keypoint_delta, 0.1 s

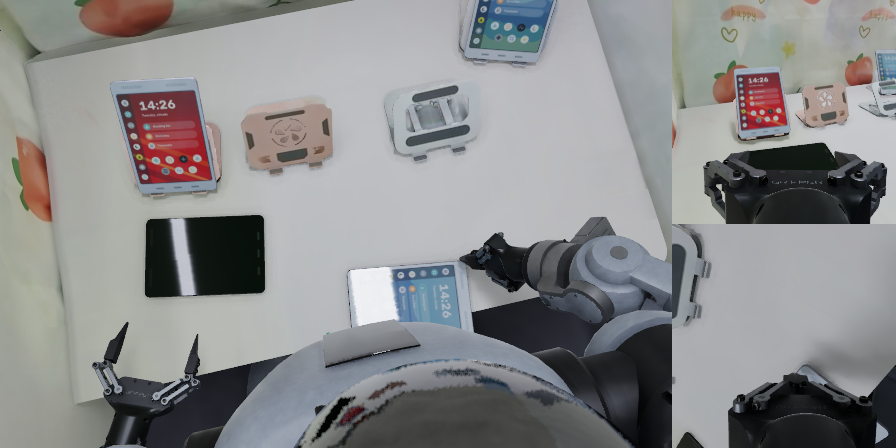R 211 969 124, -40 90 18, 55 39 -74, 0. L -250 865 10, 15 34 93, 99 0 -16, 102. Camera 1005, 0 98 18, 100 0 0

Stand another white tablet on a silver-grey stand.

R521501473469476516484494502 L500500500
